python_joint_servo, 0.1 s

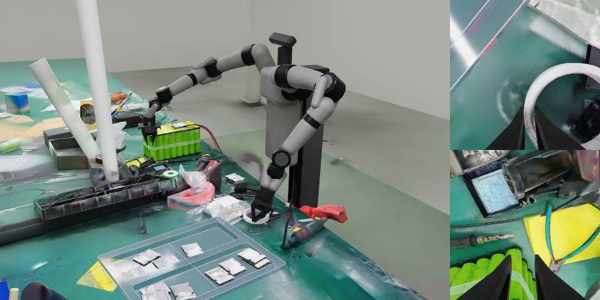R joints -58 47 -61 -78 -7 28 -68, 521 -297 130, 3 -2 -100, 99 -14 3, 22. L joints -31 97 -68 -113 53 16 -12, 271 391 43, 29 -17 -94, -49 -87 0, 10. Camera 839 1715 828, -31 -89 -34, -95 32 0
right.servo_j([-1.017, 0.826, -1.063, -1.360, -0.114, 0.485, -1.188])
right.gripper.move(0.022)
left.servo_j([-0.547, 1.693, -1.195, -1.972, 0.926, 0.284, -0.201])
left.gripper.move(0.010)

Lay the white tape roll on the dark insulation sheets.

right.gripper.move(0.023)
left.servo_j([-0.546, 1.774, -1.308, -2.101, 0.912, 0.235, -0.092])
left.gripper.move(0.000)
